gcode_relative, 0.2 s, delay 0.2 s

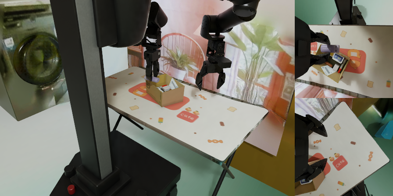R 347 -295 126, 0 0 -100, -79 62 0, 92. L 232 -8 153, 2 -2 -100, 100 8 2, 36. Camera -644 -723 672, 66 57 -50, 65 -76 0

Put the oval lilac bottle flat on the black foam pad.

T1 G91 G1 X0.0 Y0.0 Z0.0 A0.0 B0.0 C0.0 S91.7
T2 G91 G1 X16.0 Y-9.2 Z-0.6 A-0.2 B0.1 C-3.8 S25.0
